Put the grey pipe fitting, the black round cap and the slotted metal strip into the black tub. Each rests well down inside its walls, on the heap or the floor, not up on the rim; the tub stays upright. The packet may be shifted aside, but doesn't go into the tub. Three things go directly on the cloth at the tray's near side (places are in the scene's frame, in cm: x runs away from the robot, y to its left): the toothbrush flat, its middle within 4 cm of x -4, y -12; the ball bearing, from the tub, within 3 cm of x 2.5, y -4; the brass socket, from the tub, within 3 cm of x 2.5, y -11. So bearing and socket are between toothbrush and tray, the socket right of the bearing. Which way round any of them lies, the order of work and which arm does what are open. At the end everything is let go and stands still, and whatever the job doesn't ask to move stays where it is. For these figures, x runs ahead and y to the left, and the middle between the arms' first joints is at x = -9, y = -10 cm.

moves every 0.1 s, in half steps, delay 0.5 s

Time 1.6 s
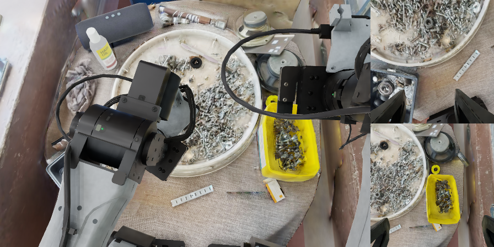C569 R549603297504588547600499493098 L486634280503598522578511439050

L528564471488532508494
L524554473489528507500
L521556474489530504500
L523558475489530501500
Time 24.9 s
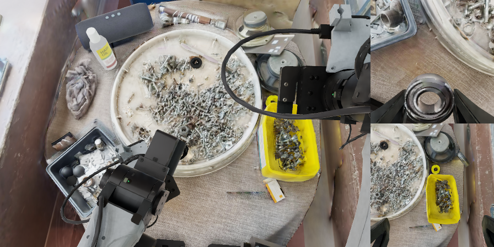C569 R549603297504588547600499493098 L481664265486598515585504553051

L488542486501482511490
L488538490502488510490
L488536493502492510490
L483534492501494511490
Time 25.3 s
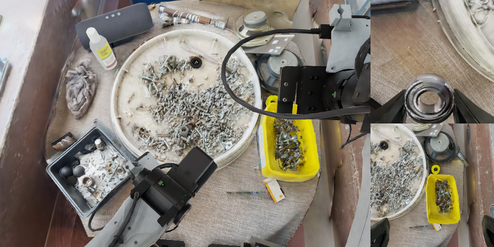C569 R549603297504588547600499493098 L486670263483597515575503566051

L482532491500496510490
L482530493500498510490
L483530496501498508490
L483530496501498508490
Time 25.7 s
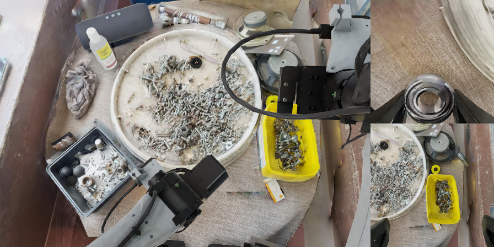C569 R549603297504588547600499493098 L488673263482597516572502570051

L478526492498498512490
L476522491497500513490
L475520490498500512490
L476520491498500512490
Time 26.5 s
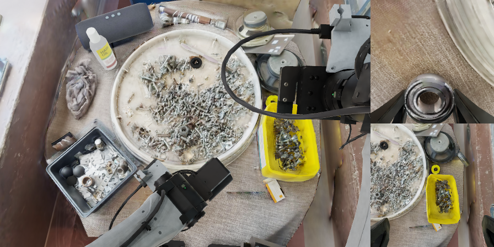C569 R549603297504588547600499493098 L490676264484597517570499571051

L493504499
hold
hold
hold
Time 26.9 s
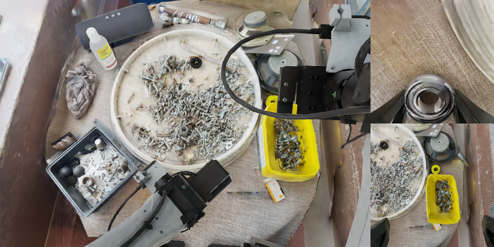C569 R549603297504588547600499493098 L487678263480597517571502571051

hold
L500502500498500499514
L500502500498500499512
L498502499498500499508
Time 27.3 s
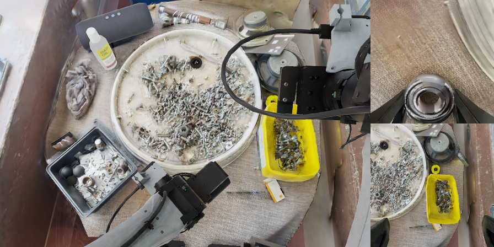C569 R549603297504588547600499493098 L487678263479596517570503571051

L500502497
hold
hold
L507468508503498497500
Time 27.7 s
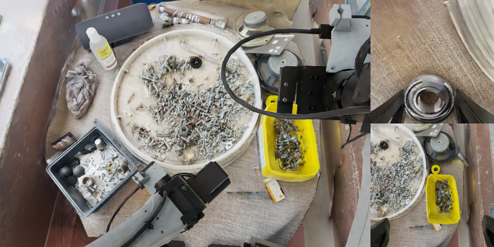C569 R549603297504588547600499493098 L487678263479596517571502571062

L513436516506496492500
L502402522506496487500
L490384528507496482500
L454394525501500483492
L433408526495506483492
L423438525493514487491
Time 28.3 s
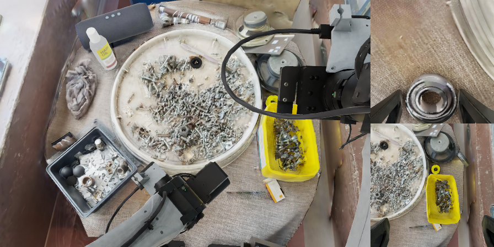C569 R549603297504588547600499493098 L486675262478596516570504571062

L430460526493522489495
L433476523492528491500
L461480520496528492500
L458480523496526492500
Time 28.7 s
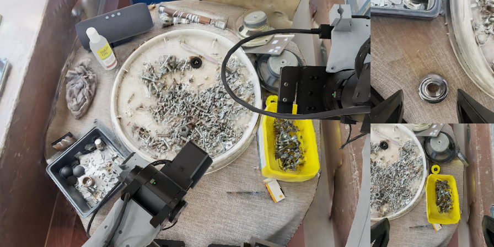C569 R549603297504588547600499493098 L477659266483597516562498578055

L446480529499520492500
L428480532499516492500
L450482527503518493500
L449484528505518494492
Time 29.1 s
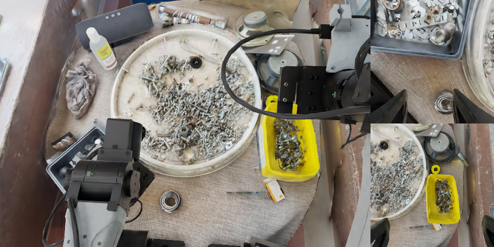C569 R549603297504588547600499493098 L464656267486599509563502578050

L438486530503514493492
L424486534503510493500
L445486527504512495500
L454494525504512495500
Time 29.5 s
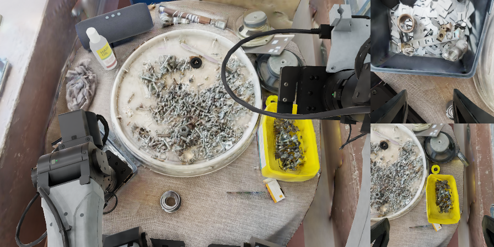C569 R549603297504588547600499493098 L453656269491600503565504576048

L456500523505510494500
L453504524502506494500
L458500520504506495500
L467494522507506498500
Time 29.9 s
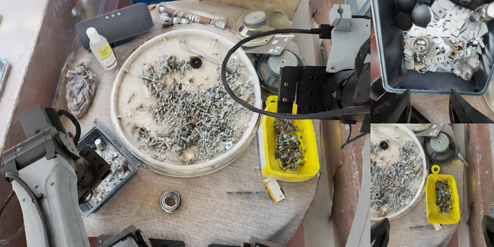C569 R549603297504588547600499493098 L444657271494600500567504574043

L479496519507504498500
L488500518508502499500
L489502517508500499500
L493506512507500498500
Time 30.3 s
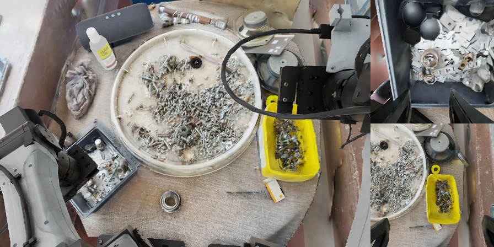C569 R549603297504588547600499493098 L438660271498600496569504572043

L498512506504500495500
L503516503502500494500
L504514501501500493500
L504508501502498494500
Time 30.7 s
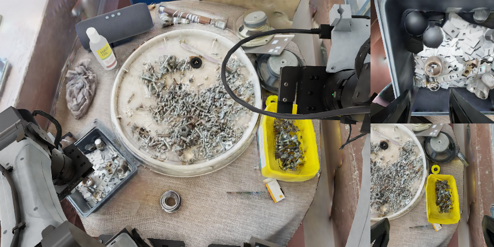C569 R549603297504588547600499493098 L436661273497600498570504571043

L502502504504498495500
L502500504504498495500
L502500504504498495500
L502500504504498495500
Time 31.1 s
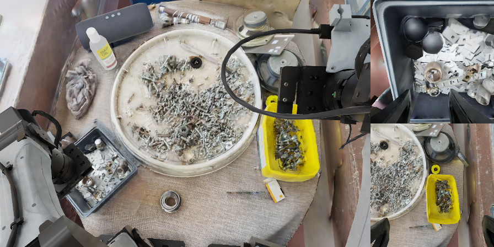C569 R549603297504588547600499493098 L436664273498600497571504570043

L502500504
hold
hold
hold
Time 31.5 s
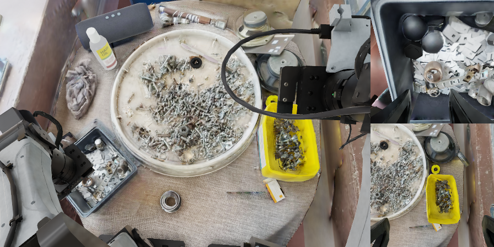C569 R549603297504588547600499493098 L436664273499600497571503570043

hold
hold
L502512504502502501500
L504524508
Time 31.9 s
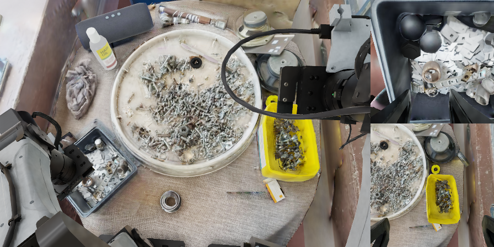C569 R549603297504588547600499493098 L436664273501600498571501571043

L509536502
L515540497495504496500
L514528496
L511524496
L508522496
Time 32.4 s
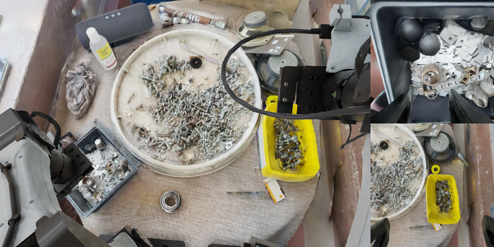C569 R549603297504588547600499493098 L435665275499600501570500571043

L508524496498500499500
L509522495
L509520495
L509520495
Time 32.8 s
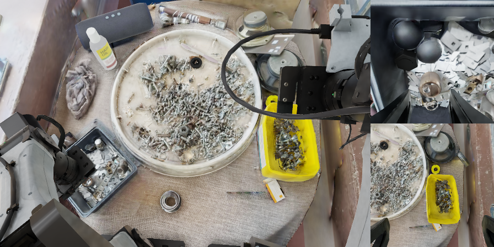C569 R549603297504588547600499493098 L436670274500600500570500571043

L508522493
L508518493
L509510495
L507506495
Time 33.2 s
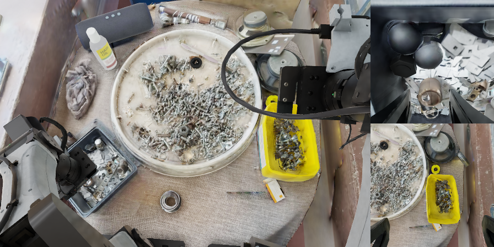C569 R549603297504588547600499493098 L435673274499600500571500571043

L507504495
L507506495
L507506495
L505504497
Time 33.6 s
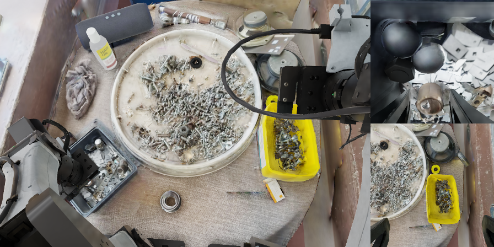C569 R549603297504588547600499493098 L436675274500600500571500571043

L503502500
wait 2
L503500500500500500472
L503500500500500500472
L502500501500498500487
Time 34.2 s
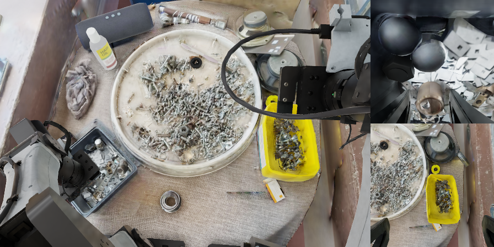C569 R549603297504588547600499493098 L436675274500600499571500571043

L500500500499498502490
L500500500499498502490
L500500500500498500490
L491466508503498505490
L483434517507498508490
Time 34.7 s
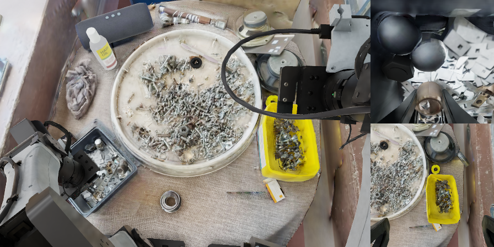C569 R549603297504588547600499493098 L436676273500600499571500571026

L487412516507500508490
L489400520508500509490
L505414509506500505490
L515426504503498503490
L507448508505498504490
L496464512507498508490
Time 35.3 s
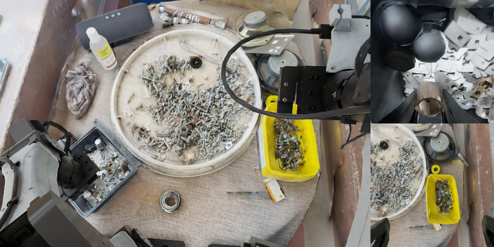C569 R549603297504588547600499493098 L437668273501600498570501571026

L490474512507498508490
L491476511506500505490
L491476511506500505490
L491478511506500505490
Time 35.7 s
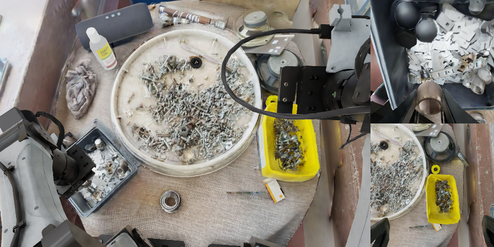C569 R549603297504588547600499493098 L440661272502600496571501571026

L492482509505500504490
L496488505
L497494503
hold
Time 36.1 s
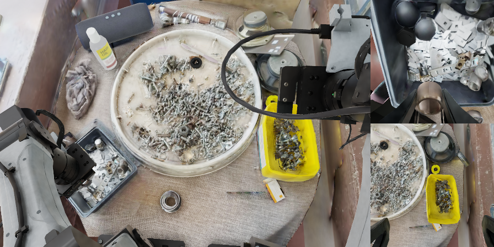C569 R549603297504588547600499493098 L440660272502600497570501571026

hold
hold
hold
L518512487497506497490
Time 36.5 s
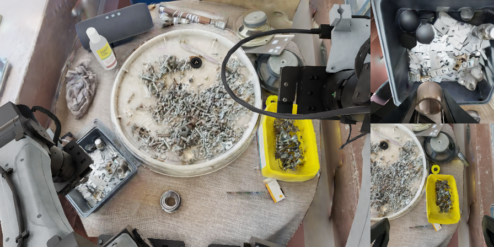C569 R549603297504588547600499493098 L439657273500600499570500571026

L537522476493510497490
L563524469491522495490
L582524466491532495490
L589520466494538495490
L588518468494540498490
L564520472494528498490
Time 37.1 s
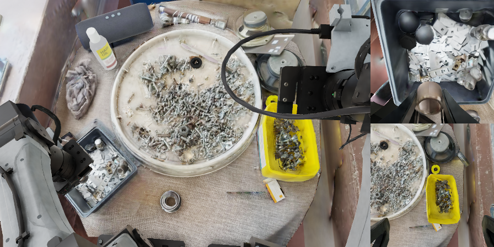C569 R549603297504588547600499493098 L442658273500600499573500568026

L564520472494526498490
L572522468491530498490
L559520471491524498490
L559520471493522499490
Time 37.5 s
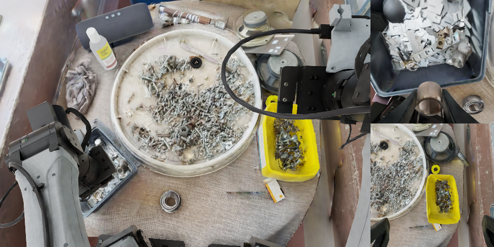C569 R549603297504588547600499493098 L454658270500600499585501552026

L569522468493528499490
L553522469492520501490
L554524471492520501490
L563526473490524502490
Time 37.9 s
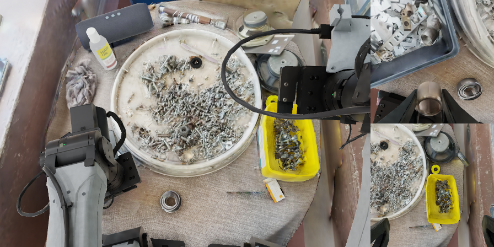C569 R549603297504588547600499493098 L465659268500600499594501535026

L551526475490520502490
L551528475489518504490
L561530475492522504490
L552528477495520503490
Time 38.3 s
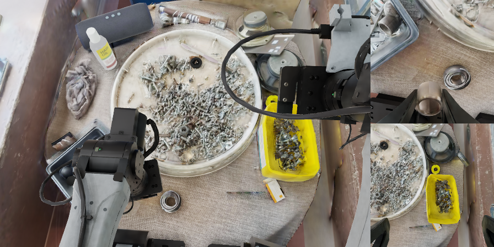C569 R549603297504588547600499493098 L477659266499600499599501515026

L549538478495516503490
L552548477496516505490
L537546476493512505490
L521552474492506507490
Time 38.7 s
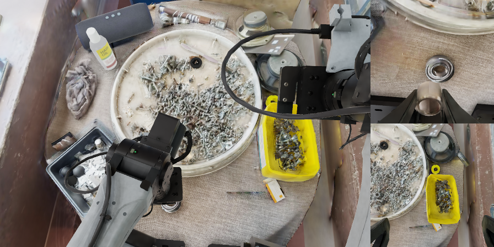C569 R549603297504588547600499493098 L486661264498600497600502499026

L516554480495502506490
L513556477494502508490
L502546478494500508490
L500540484495498506490
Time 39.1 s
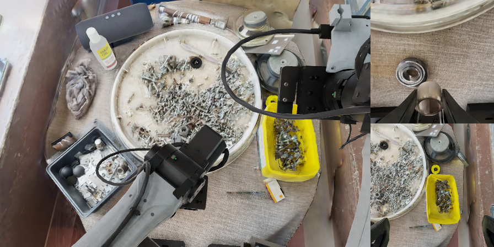C569 R549603297504588547600499493098 L497664262498600499599502485026

L499538489496498505490
L498536490
L494534488496498505490
L493530487
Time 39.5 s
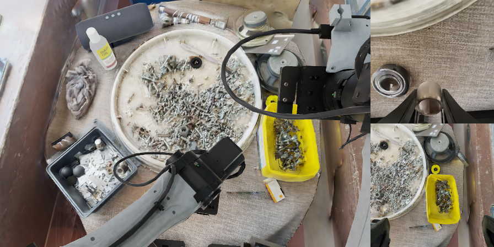C569 R549603297504588547600499493098 L501670261498600499598502482026

L492528488497498503490
L493530492
L493528492497500503490
L489526488
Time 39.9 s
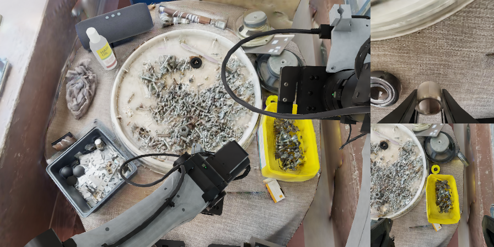C569 R549603297504588547600499493098 L504673262499600500599501483026

L486522486496500505490
L484522487496500505490
L484520487496500505490
L484520487495500506490
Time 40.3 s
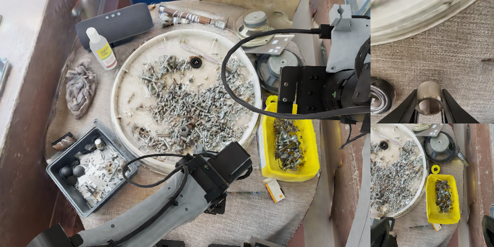C569 R549603297504588547600499493098 L506674263501600502599499483026

L488516490496500505490
L492510494
L495504496
hold
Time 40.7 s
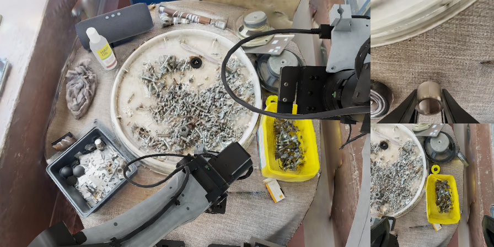C569 R549603297504588547600499493098 L505675263501600502599499483026

hold
hold
L500500500500500500514
L500500500500500500511
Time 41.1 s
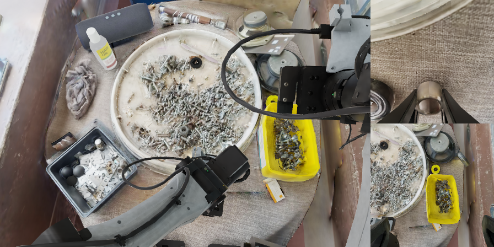C569 R549603297504588547600499493098 L504677261499600500599501483026

L500500500500500500507
hold
hold
hold
L510466510504500495500
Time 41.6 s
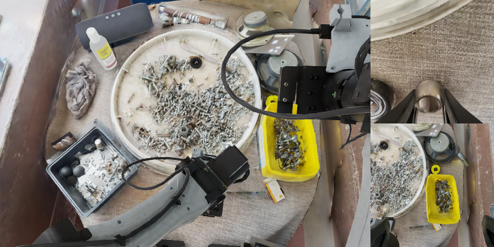C569 R549603297504588547600499493098 L504677261499600500599501483037

L519432518506500492500
L516396538509494489500
L513376557512490489500
L496390582508488493500
L488410601504488498500
L484442606503492500500
